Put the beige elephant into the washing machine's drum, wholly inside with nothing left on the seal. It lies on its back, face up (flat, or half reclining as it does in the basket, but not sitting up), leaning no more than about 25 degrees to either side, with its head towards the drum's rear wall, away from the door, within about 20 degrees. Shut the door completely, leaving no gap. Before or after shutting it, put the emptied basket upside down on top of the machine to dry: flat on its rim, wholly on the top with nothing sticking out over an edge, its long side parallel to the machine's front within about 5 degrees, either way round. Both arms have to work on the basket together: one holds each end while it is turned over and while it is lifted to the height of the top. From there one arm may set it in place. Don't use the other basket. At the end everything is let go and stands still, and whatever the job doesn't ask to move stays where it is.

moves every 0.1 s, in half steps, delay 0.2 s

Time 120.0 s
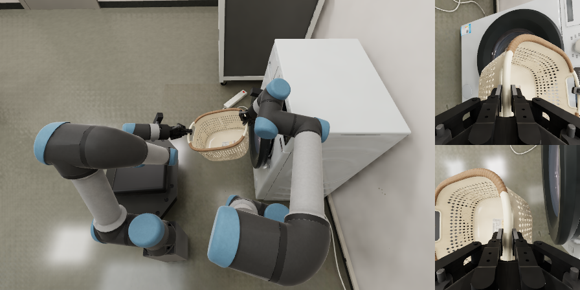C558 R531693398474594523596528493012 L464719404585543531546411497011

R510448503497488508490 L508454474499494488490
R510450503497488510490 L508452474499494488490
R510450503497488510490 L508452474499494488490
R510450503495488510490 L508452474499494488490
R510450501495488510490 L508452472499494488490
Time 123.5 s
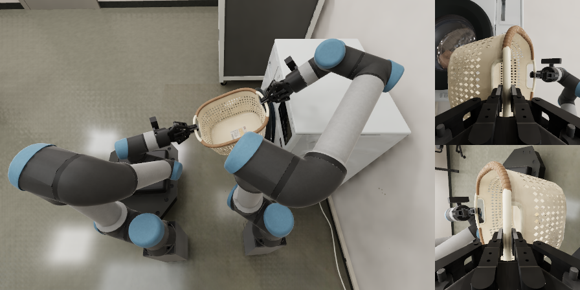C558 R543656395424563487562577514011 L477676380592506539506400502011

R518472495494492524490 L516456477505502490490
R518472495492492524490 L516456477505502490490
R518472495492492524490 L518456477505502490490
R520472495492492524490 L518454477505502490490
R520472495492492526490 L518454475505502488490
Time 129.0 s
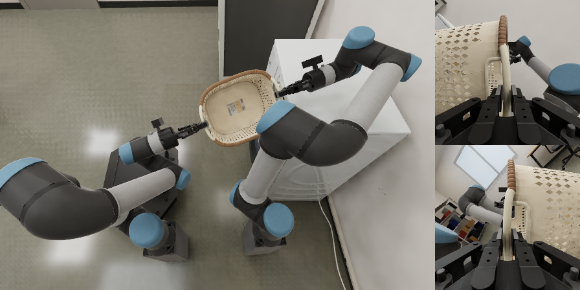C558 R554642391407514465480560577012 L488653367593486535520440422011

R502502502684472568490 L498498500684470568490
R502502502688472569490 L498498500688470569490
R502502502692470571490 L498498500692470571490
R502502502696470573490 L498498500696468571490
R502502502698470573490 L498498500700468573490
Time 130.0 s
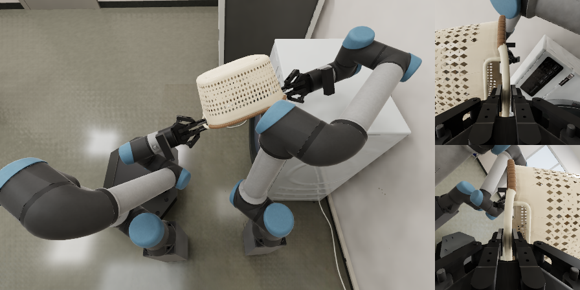C558 R554642391407514465473410535012 L488653367593486534527590465011

R544504501559510514490 L530494528554492532490
R548506499534516504490 L534494530527496522490
R548506499518518499490 L532492530511498515490
R548506499510520497490 L534492530503498512490
R548506499506520494490 L534492530499498512490
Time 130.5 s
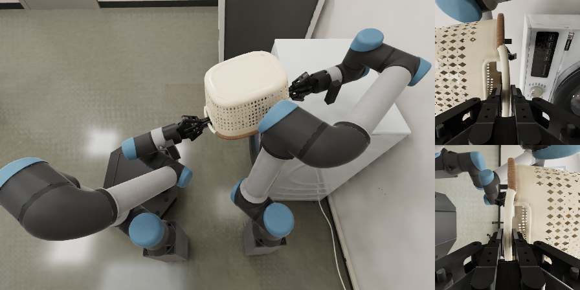C558 R560642391405516473484401497012 L493653371593491534509600501011

R548504499504522494490 L534492530499498512490
R548504499504522494490 L534492530497498512490
R548504499502522494490 L534492532497498512490
R546506501502522494490 L534492530497498512490
R546506501502522494490 L534492532499500512490
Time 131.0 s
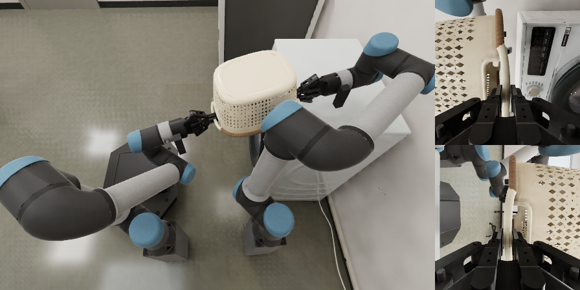C558 R567643391403519483482402496012 L498652375594498535502600500011

R546506501502522494490 L534492532499500512490
R546506499502522494490 L534492532499500512490
R546506499502522494490 L534494532499500512490
R546506499502522494490 L536494534499498512490
R546506499505522492490 L536494534499498512490
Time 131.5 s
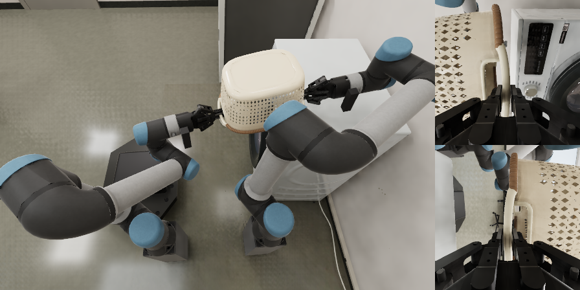C558 R573643391403521493479402497012 L504652380594504534496600499011

R536504500502518494490 L526496528501498508490
R536504500502516494490 L526496528501498508490
R536506500502518494490 L528496528501500508490
R538506499502518494490 L530496530501500510490
R542506499502520494490 L534496532501500510490
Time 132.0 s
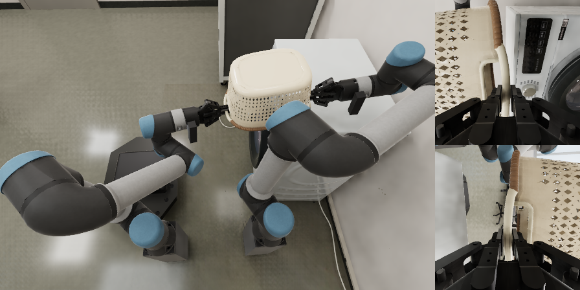C558 R579644391403524502476403498012 L509651383594509534491600499011

R542506499502520494490 L534496534501500512490
R544506499502522494490 L536496534501500512490
R536506500502518494490 L528496530501498510490
R536506500502518494490 L528498530501498510490
R536506498502518494490 L530498530501500508490
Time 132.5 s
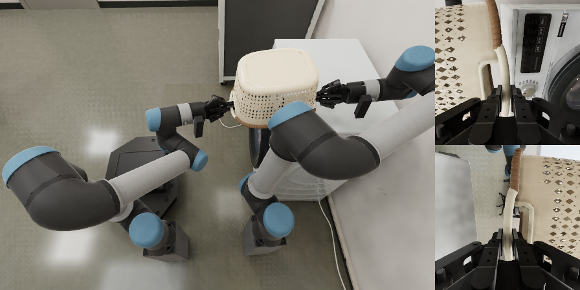C558 R585644390404526512473404499012 L514651388593514533485599499011

R538506499502518494490 L532498532503500510490
R540506499502520494490 L534498534503500510490
R540506499502520494490 L536498534503500510490
R540506499502520494490 L536498534503500510490
R536506498502518494490 L530498530503500508490
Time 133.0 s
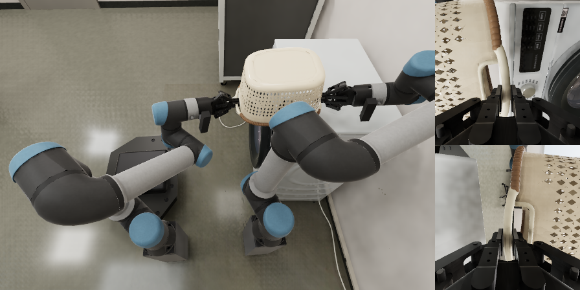C558 R590645390406528520471404500012 L520651392593518533480598500011

R536506498500518494490 L530498530503500508490
R536506498500518494490 L532498532503500508490
R536506498500518494490 L534498532503500510490
R538506499502520494490 L534498534503500510490
R538506499502520494490 L536498534503500510490
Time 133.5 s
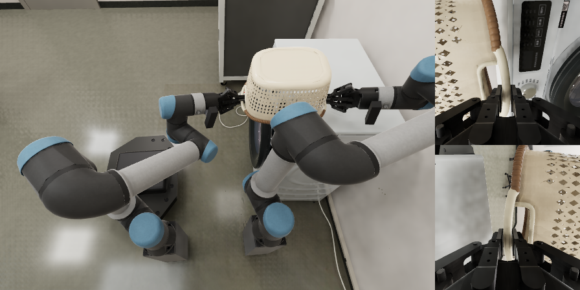C558 R595646390409531529469405503012 L525651395592522532476597502011

R538506499502520494490 L536498534505500510490
R536506498502518494490 L534498534503500508490
R536506498500518494490 L534498534505502508490
R536506498500518494490 L534498534505502508490
R536506498500518494490 L536498534505502508490
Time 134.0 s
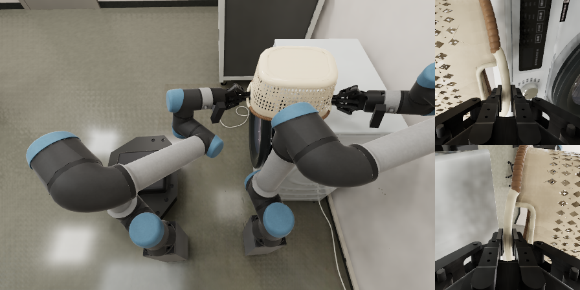C558 R601647389413532537467406505012 L531651400591526532471596504011

R536506498500518494490 L536498534505502508490
R536506498500518494490 L536500534505502508490
R536506498500518494490 L536500534505502508490
R538506499501520492490 L538500535505502508490
R530504498500516494490 L528500528504500506490
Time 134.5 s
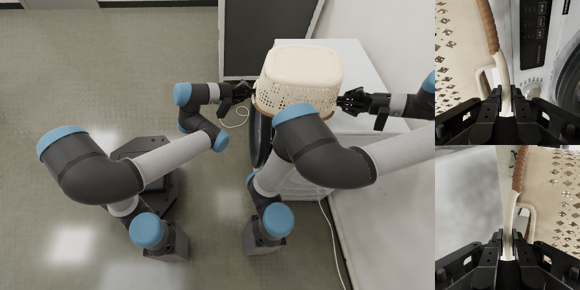C558 R606648389417535544465407508011 L537651404591529530467594507011

R528504498502516494490 L528500528504500506490
R528504498502514494490 L528500530504502506490
R530506498500516494490 L532500532506502506490
R532506498500516494490 L534500532506502506490
R534506498500518494490 L536500534506502506490
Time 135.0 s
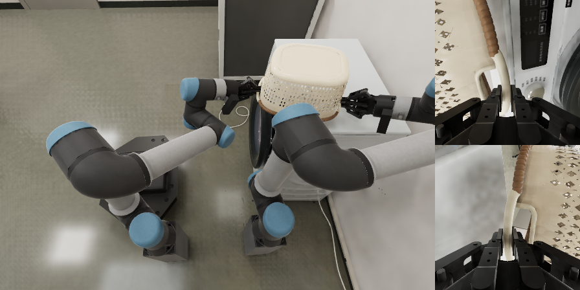C558 R610648389422537551463408510011 L542651407590531529465593510011

R534506498500518494490 L536500534506502506490
R534506498500518494490 L538500535506504506490
R530504498500516496490 L530500530506502506490
R530504498500514496490 L532500530506502506490
R530506498500514496490 L532502530506504506490
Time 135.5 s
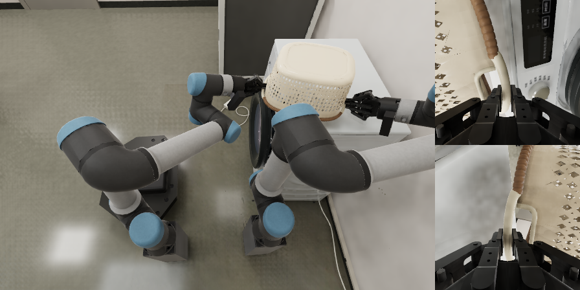C558 R615649388427538557462408513011 L548651411590533528462592513011

R530506498500516496490 L534502532506504504490
R530506498500516494490 L536502532506504504490
R532506498500516494490 L536502532506504504490
R532506498500516494490 L538502533506504504490
R532506498500516494490 L538502533506504506490
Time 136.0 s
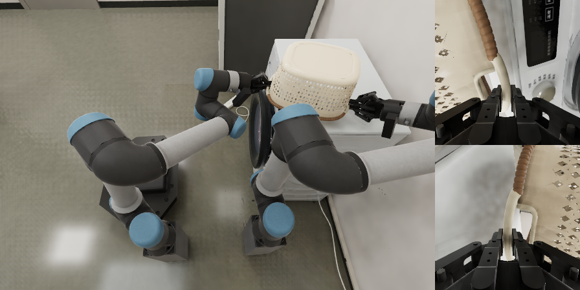C558 R619650388432540562461409516011 L553652415590535526460590516011

R528506498500514496490 L532500530504504504490
R528506498500514496490 L532500530504504504490
R528506498500514496490 L532500530504504504490
R528506498500516496490 L534502530504504504490
R530506498500516496490 L536502530506506504490
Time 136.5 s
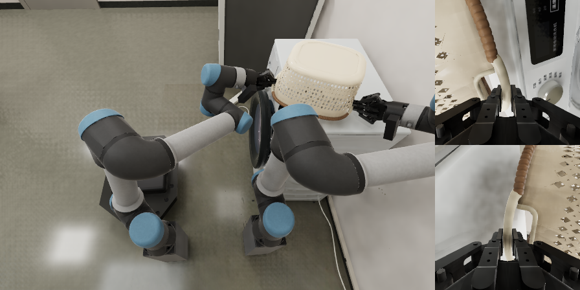C558 R623651388437541566461410518011 L559652419590536525459589520011

R530506498498516496490 L538502533506506504490
R530506498498516494490 L538502533506506504490
R530506498498516494490 L538502533506506504490
R526506498500514496490 L532502528504504502490
R526506498500514496490 L532502528504506502490
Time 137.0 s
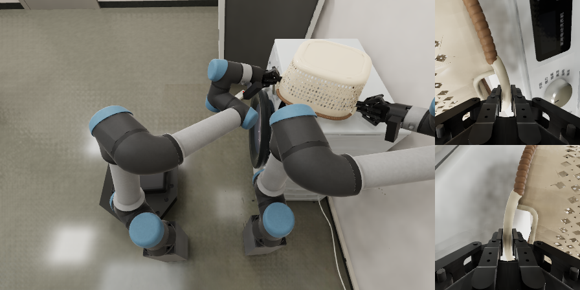C558 R627652388443543570460411522011 L565653422590538522458588523012

R526506498500512496490 L532502528504506502490
R526506498500514496490 L534502530504506502490
R528506500498514496490 L536502530504506502490
R528506498498514496490 L538502531504506502490
R528506498498514496490 L538502531504508502490
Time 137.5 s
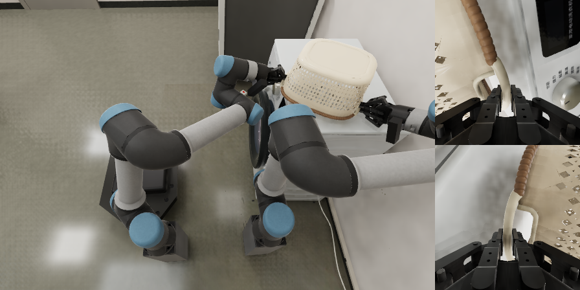C558 R631653388448544574460412525012 L571653425590538519458587526012

R526506498498514496490 L538502531504508502490
R524504498500512498490 L532502528504506502490
R522504499500510498490 L530502526502506502490
R520504499500510498490 L526502526502506500490
R518504499500510498490 L524502524
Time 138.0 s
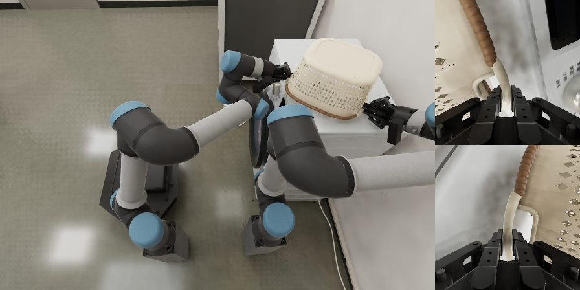C558 R635654387454545576461412528012 L577654429591539516458586530012

R516504499500508498490 L522502524502504500490
R514502499500508498490 L521500521
R514502499498508498490 L519500521502504502490
R512502499498506498490 L517500519
R512502499498506498490 L515502519
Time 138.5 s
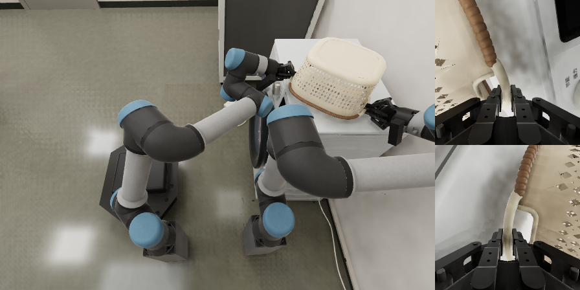C558 R637655387457545578462413530012 L581654431591539513459586531012

R510502499500506498490 L513502517502502500490
R508502499 L511502517
R508500499 L509502515502502500490
R508500499500504498490 L509502515
R506500498 L507502515
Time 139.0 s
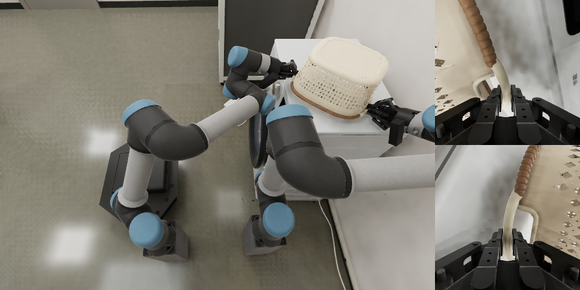C558 R639655387459546579462413531012 L584654432591539512459585533012

R506500500500504498490 L507502515500502502490
R506500500 L505502514
R504500500 L505502512
R504500500500504500490 L503502512
L503502512502500500490
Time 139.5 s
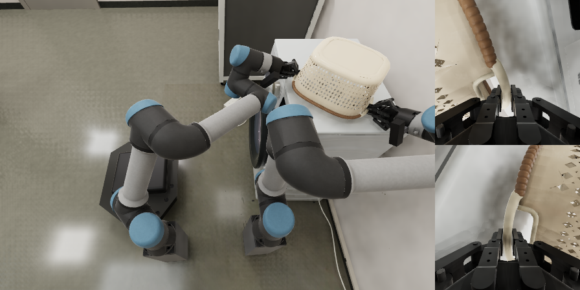C558 R640655387461546580462413531012 L586654433591539510460585533012

R504500498 L503502512
L503502512
R504500498500504498490 L503502512502500500490
L503502512
R504500500 L503502512
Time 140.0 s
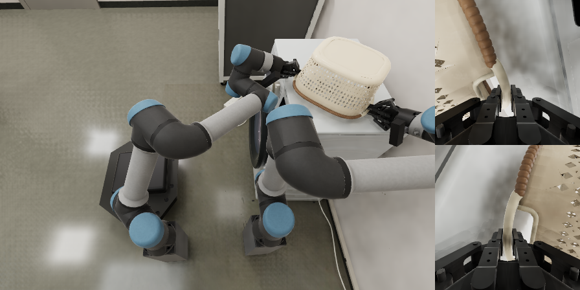C558 R641655387461546580462413532012 L587654434591539510460585534012

R504500500 L503502512500502502490
L501502512
L499502510
L497502510
L495502510
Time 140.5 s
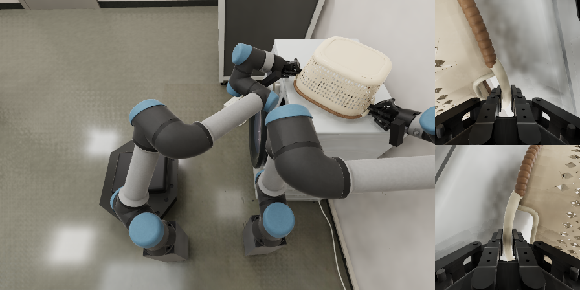C558 R641656387462546580462413532012 L588654434591540509460585535012

L495502508
L495502508
L495502508
L495502508
L496502506
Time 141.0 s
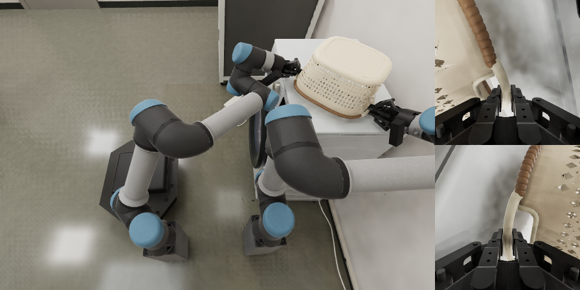C558 R641656387463546580462413532012 L588654435591540508460585535012

L496502506
L496502506
L496502506
L496502506
L496502506
L494500506500498500514
L492498505500498500509
L482492505500498500509
L470488504500498500509
L462482501
L454478499
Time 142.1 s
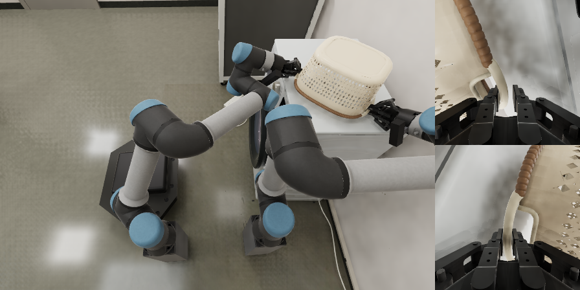C558 R641656387463546581462413532012 L587654435591540508460585535021

L452474495
L452472493
L452472493
L460476493
L460476495504500502500
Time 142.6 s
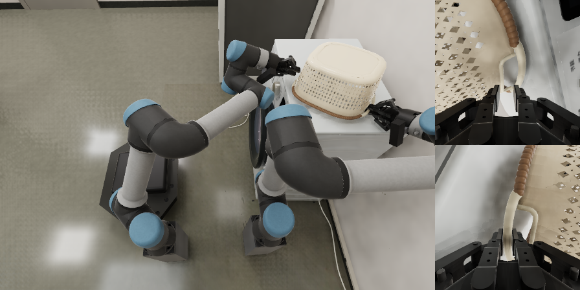C558 R642656387463546581462413532011 L581652435591540509459585534021

L460476495506500504500
L456476497508500507500
L454474499509500509500
L454474499509500511500
L454474501509500511500
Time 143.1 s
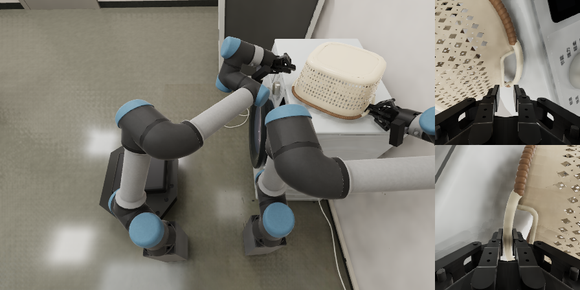C558 R641656387463546581462413532011 L575649435590542510458583536021

L458474501509500511500
R498500500498506500490 L456476499509500511500
R494500502498510500490 L454476497507500511500
R492500501498514500490 L454476497507500511500
R490500501498518500490 L452476495507500511500
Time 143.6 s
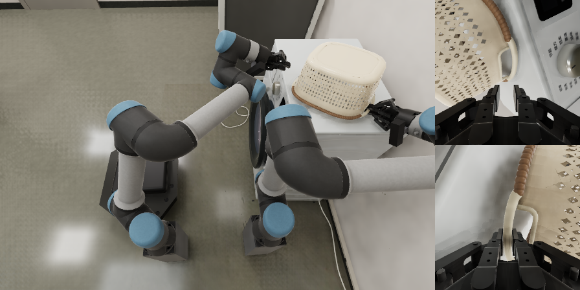C558 R641656387464547581462413533011 L569646436588546512453579540021

R490502501500518500490 L452476495509500511500
R490502503500520500490 L450478495509502511500
R492502503500518500490 L454480495509502511500
R492502503500518500490 L454480493507502511500
R492502501498518500490 L454480493507502511500
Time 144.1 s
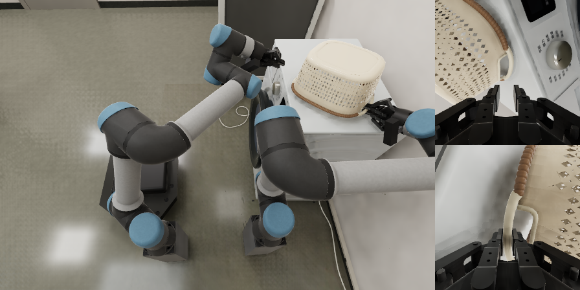C558 R639656388471547583465414537011 L562643436585551514449574544021

R492502501498518500490 L453480491507502511500
R490502501498518500490 L453480491507502511500
R490502501500520500490 L451480489507502511500
R490502503500520500490 L451480489507502511500
R492500501500518500490 L455482489507502511500
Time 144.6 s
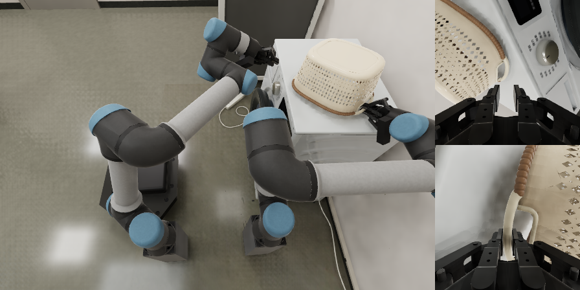C558 R638656388479548585468414541011 L555640435582555515445569547021

R492500501500518500490 L455484489507502511500
R492500501500518500490 L455484487507502511500
R492502501500518500490 L453484487507502511500
R490502503500518500490 L451484485507502511500
R490502503498520500490 L451484485507502511500
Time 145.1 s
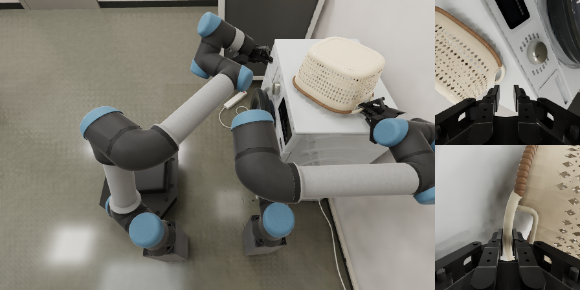C558 R636656389487549586472415544011 L549638434579559516442564550021

R490502503498520500490 L449484485507504511500
R490502501498518500490 L455484485505504510500
R490502501500518500490 L455486485505504510500
R490502501500518500490 L455486483505504510500
R490502503500518500490 L453484483505504510500
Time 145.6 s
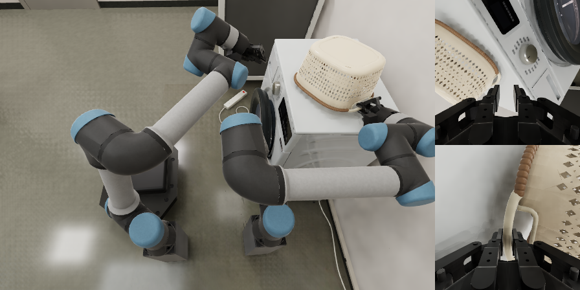C558 R634656389495549587476415547012 L542637433576563516439559553021

R490502503500518500490 L453484483505504510500
R490502503498516500490 L453484483505504508500
R490504503498516500490 L457486483505502508500
R490504501498514500490 L461486483505502508500
R492504501500514500490 L465488484504502506500
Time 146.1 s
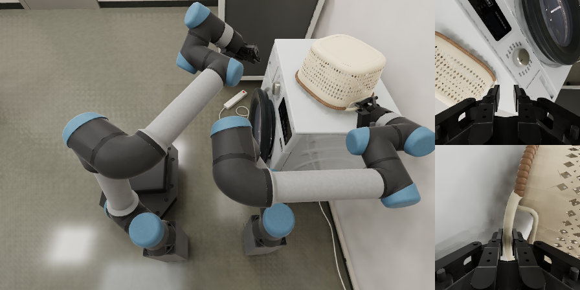C558 R633655390503550587480415549012 L535635431573567517437555556021

R488504501500518500490 L473492486504502506500
R486504503498524500490 L483494491
R484504503498528500490 L488496493
R484504503498528500490 L492496495
R484502503498528500490 L496496496
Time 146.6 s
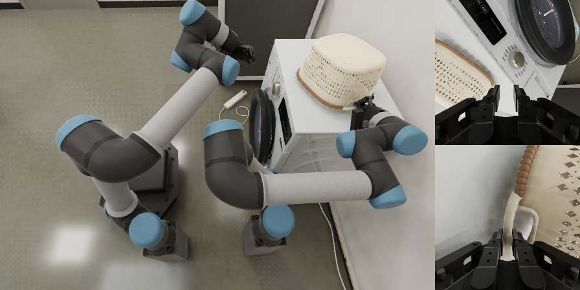C558 R631656390512550586485416552012 L531634429571569517436552557021

R484502503500526500490 L496496496
R486502503500524500490 L498496496
R486502503500522500490 L498496496
R488504503500520500490
R488504503498518500490
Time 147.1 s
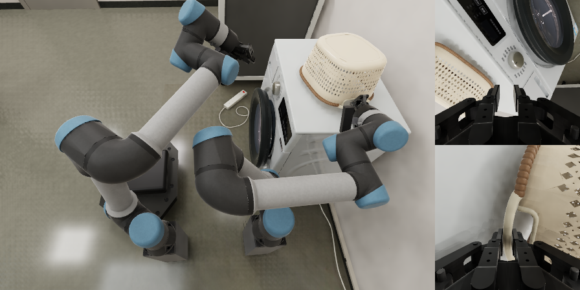C558 R629656390523551583492416554012 L531633429571569517436551557021

R492504501498516500490
R492504501498514500490
R494502502500512500490
R494502502500512500490
R494502502500512500490
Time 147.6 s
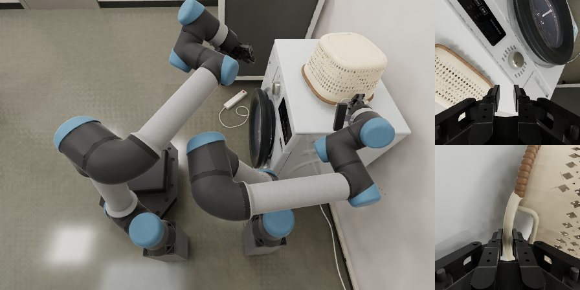C558 R627656391530552580496417555012 L531633429571569517436551557021

R492504501500512500490
R492504501500512500490
R492504501500512500490
R494504500500512500490
R494504500500512500490
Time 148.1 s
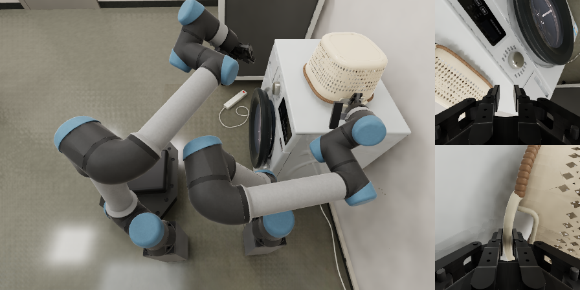C558 R626656391535552578499417555012 L531633429571569517436551557021

R494504500498512500490
R494504502498510500490
R496502502500508500490
R496502500
R498502500
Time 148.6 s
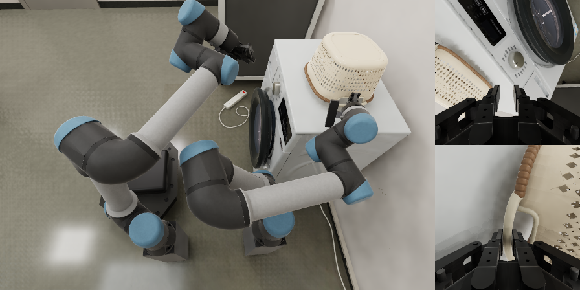C558 R625656391540552576502417556012 L531633429571569517436551557021

hold
hold
hold
hold
hold
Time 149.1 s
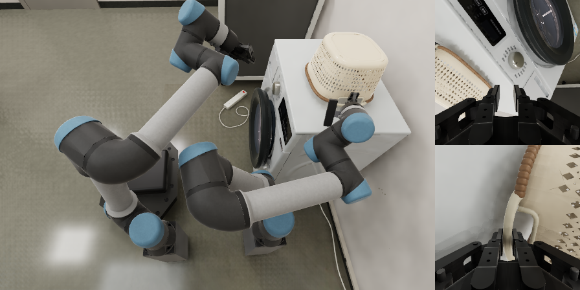C558 R625656391541552575503417556012 L531633429571569517436551557021

hold
hold
R500500500498500500514
R500500500498500500508
R500500500498500500508
R502500500500500500508
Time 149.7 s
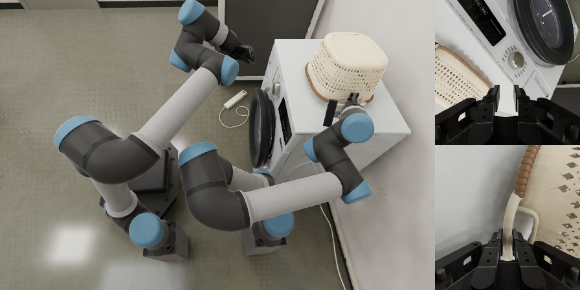C558 R625656391541552575503417556012 L531633429571569517436551557021

hold
hold
hold
hold
hold
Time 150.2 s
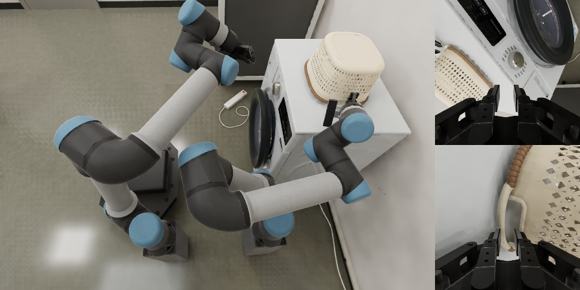C558 R625656391541552575503417556020 L531633429571569517436551557021

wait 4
R495494492
R489488481
R484482473
R480478467
R478476464
R478474464
R480476467
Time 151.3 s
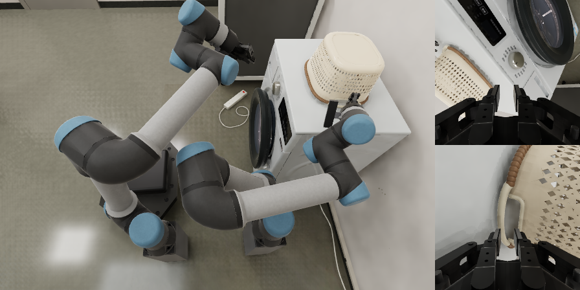C558 R623654388541552575503417556020 L531633429571569517436551557021

R482472471
R484468473
R486462477
R486460477
R485458479
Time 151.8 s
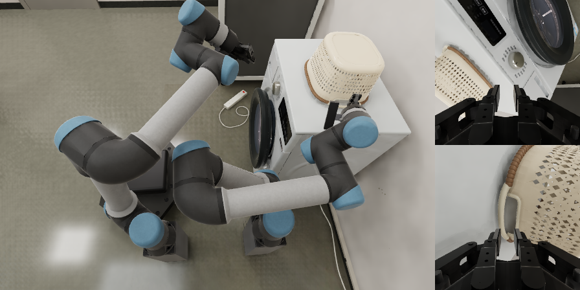C558 R621650383541552575503417556020 L531633429571569517436551557021

R485456479
R485456479
R487464483
R491474487
R493484491
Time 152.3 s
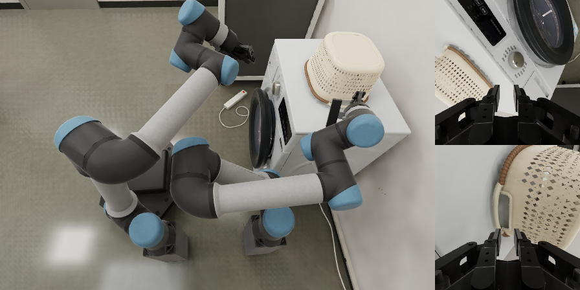C558 R619643380541552575503417556020 L531633429571569517436551557021

R494492496
R496496498
hold
hold
hold
